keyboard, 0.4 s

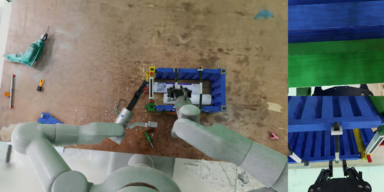R 131 893 136, 1 86 51, -100 -1 2, 21. L 1 1034 172, 51 0 86, 1 100 0, 48. Camera 1150, 0 99 12, 100 0 0

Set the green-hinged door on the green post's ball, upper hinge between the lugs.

L> r1 z12
